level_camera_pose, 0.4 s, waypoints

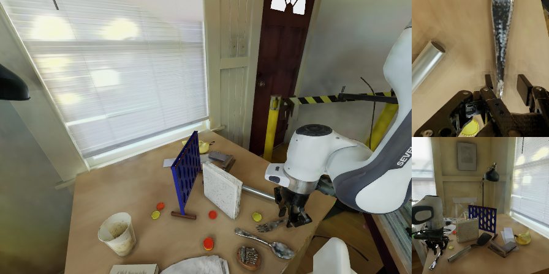R 245 512 323, -1 100 0, 24 0 -97, 36. Camera 537, -3 47 88, 100 6 0
R561628331499600500524500403036

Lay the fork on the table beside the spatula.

R560630332500600500525500403000
